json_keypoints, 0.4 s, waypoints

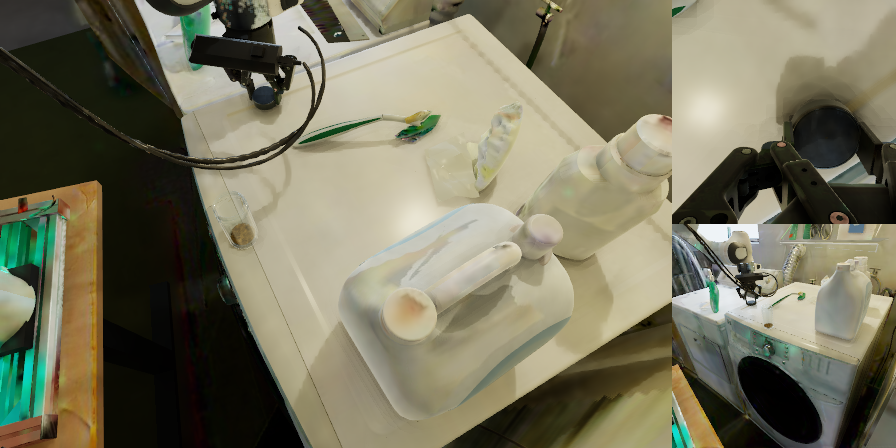R 594 214 15, 0 0 -100, -87 48 0, 49. Camera 578 -350 542, 12 44 -89, 96 -27 0
{"arm": {"points": [593.8, 214.1, 134.6, 624.2, 197.0, 14.6, 563.6, 230.6, 14.5]}}

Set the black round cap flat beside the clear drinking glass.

{"arm": {"points": [578.5, 197.2, 164.6, 591.6, 190.1, 44.6, 566.2, 204.4, 44.5]}}
